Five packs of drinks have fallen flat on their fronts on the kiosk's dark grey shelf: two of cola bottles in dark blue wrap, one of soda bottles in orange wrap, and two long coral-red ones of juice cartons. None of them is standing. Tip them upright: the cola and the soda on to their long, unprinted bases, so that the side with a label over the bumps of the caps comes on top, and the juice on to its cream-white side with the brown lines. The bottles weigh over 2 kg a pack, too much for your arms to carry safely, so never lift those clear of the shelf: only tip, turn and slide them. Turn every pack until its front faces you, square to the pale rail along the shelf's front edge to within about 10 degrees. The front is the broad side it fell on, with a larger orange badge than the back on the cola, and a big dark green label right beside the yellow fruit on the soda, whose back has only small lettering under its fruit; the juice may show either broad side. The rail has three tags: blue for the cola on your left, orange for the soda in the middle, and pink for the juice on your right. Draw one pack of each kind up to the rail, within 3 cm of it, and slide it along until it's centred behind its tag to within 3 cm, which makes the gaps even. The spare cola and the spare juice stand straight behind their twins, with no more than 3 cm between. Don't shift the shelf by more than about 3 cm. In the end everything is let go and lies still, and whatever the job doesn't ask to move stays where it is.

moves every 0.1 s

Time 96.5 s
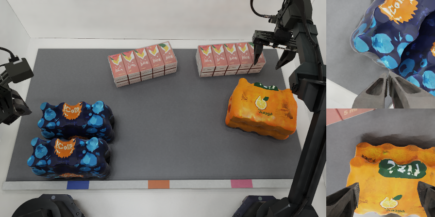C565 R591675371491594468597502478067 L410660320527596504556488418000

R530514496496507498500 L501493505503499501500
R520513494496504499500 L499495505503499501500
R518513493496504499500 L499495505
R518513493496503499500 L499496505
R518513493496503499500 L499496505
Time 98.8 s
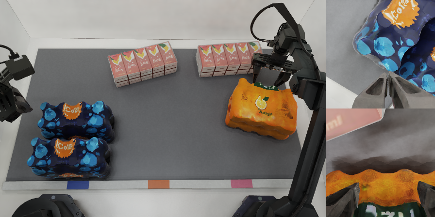C565 R596699365490593464596499473067 L412658321525597505559489420000

R496493476500504500500 L536502497493499503500
R499492475499509500500 L543502495492498504500
R501492473499515501500 L549504493492497505500
R502494473499518501500 L553506491491497505500
R501494471499522501500 L557506490493496506500
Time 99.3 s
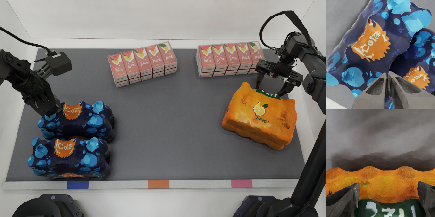C565 R597698356485593467590499456067 L433659321519598496565484426000

R499494470499523501500 L557506489494495507500
R496495468499525501500 L558508488496495508500
R493496468500525501500 L557509488497495508500
R490496469500524501500 L557510489499495508500
R488496471499522502500 L557508490501495507500
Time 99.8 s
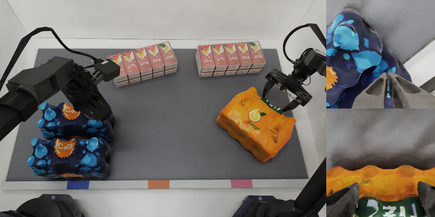C565 R598697345475594475569499428067 L457661317510599493574488434000

R485497470499523502500 L557508490503495507500
R483497470499525502500 L557508490504494507500
R479497470500526502500 L557508490506494506500
R477498470499526502500 L557508489507494505500
R475498472499526502500 L556508489508494503500
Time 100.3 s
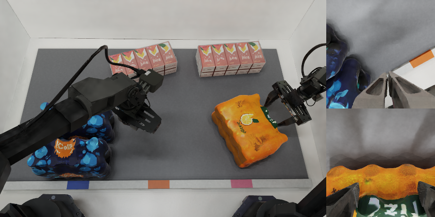C565 R594697333467594487534499406067 L486664311502600501583499444000

R473499472499526502500 L556509488509493503500
R473499475499525502500 L557508487510493502500
R473500477499523502500 L557509486511493501500
R472500480499521502500 L557508486513494499500
R471500482499521502500 L557508486514494498500
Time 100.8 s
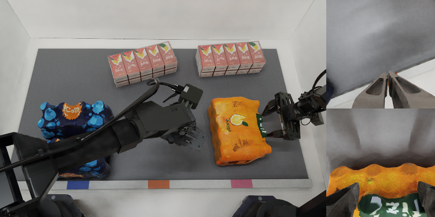C565 R588696326465594500501500400067 L509667304500599514590507456000

R471501483499518502500 L556507486514494496500
R470501486499516502500 L557507485514494495500
R472502488498512502500 L554506486514494494500
R476502490498509502500 L551505487514495493500
R482502491498504502500 L546505488514496493500
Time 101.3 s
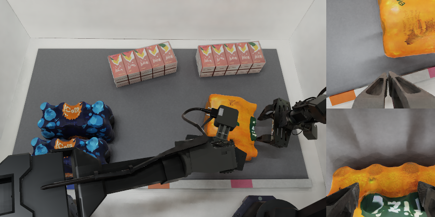C565 R581696322466594509476501403067 L536671296505594534595506470000

R486502493 L542504490513496492500
R489503494498501501500 L535502492511497493500
R491503494 L530500494510498493500
R490503494 L518499498507500496500
R490503493 L509498501505501499500
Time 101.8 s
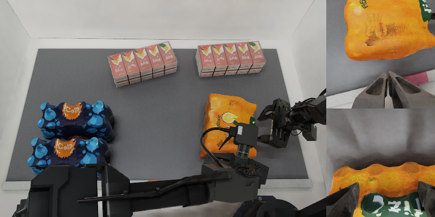C565 R581696322466594510474501403067 L548673291512588545597500475000

R490503493 L503497504503501500500
R490502494 L501496504
R490503494 L500496504
R490503494 L500496504
R491503494 L500497503
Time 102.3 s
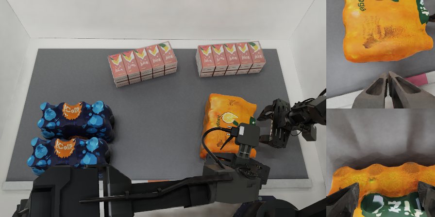C565 R581696322467594510474501403067 L549673292512587547597500475000

R491502495 L500497502
R491502495 L500498501
R491502495 L500498501
R491502495
R491502495
R498498493
R506494490
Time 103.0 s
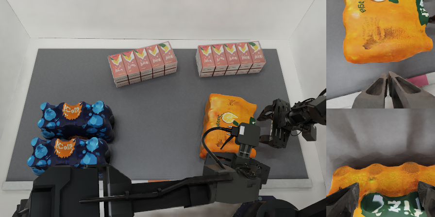C565 R581696322467594510474501403067 L549673292512587548597501474000

R511485497504488502460
R516477505510476502460
R518472513517463501460
R516471517519455501466
R510474519520450501478
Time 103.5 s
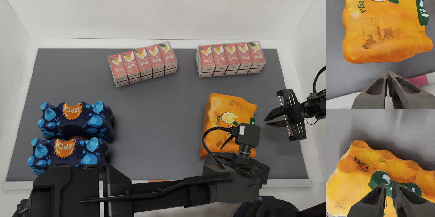C565 R585684325459591509524521405003 L549673292512587548597501474000

R506478519519449501495
R501486518518448502500
R498490518517447503500
R493493518517447503500
R491495517517446504500
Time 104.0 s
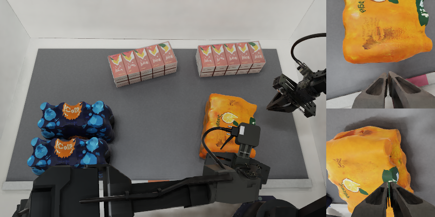C565 R585678333452588499582544463000 L549673292512587548597501474000

R490498517517446505500
R490499517517446506500
R489500516517447507500
R488500516517447508500
R488501515517447509500
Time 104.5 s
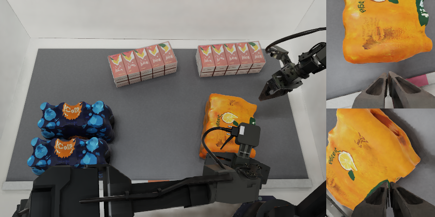C565 R581677340452586482572550548000 L549673292512587548597501474000

R488502514516447510500
R488502514516447511500
R488502514515447511500
R488502514515446512500
R488502514514446513500
